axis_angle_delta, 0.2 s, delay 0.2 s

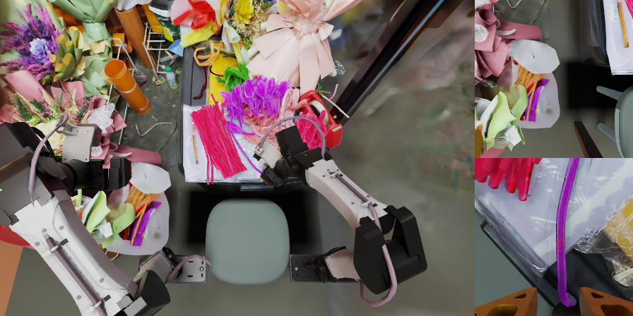R 288 -67 76, 16 34 -93, 76 -64 -10, 24. L 225 346 311, 43 -1 -90, -1 -100 0, 94. Camera 43 42 869, 35 -1 -94, 0 -100 1

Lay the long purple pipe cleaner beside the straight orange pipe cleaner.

right position: 0.1 0.1 -0.8; rotation: -0.46 0.88 0.14 0.5; gripper: 2.5
left position: 0.0 0.0 0.0; rotation: -0.03 -0.04 -1.00 0.1
